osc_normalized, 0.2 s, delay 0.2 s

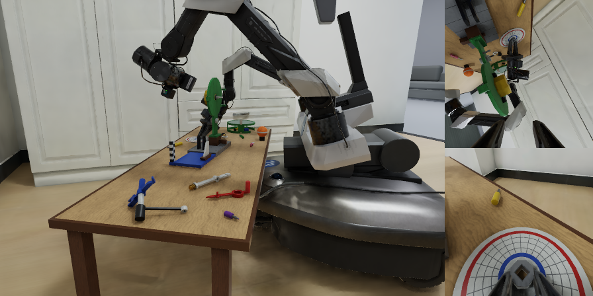R 458 -220 316, 44 55 -71, 78 -63 0, 22. L 410 101 576, -2 -99 -17, 92 -8 39, 30. Camera 76 1048 600, 21 -95 -25, -98 -21 0

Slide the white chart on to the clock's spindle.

[-0.129, -0.017, 0.118, -0.064, -0.079, 0.061, 1.00, -0.131, -0.123, 0.010, 0.066, 0.077, 0.027, 0.36]
